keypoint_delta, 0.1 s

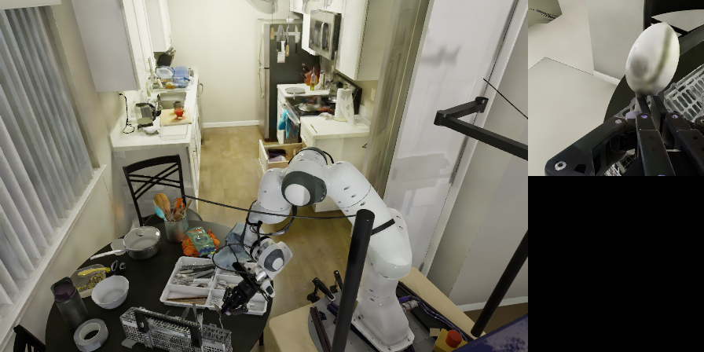R -156 1036 736, -72 44 -54, -60 1 80, 9. Camera 1291, 0 51 86, 100 0 0

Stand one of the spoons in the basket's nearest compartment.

R487499508487491511498489497
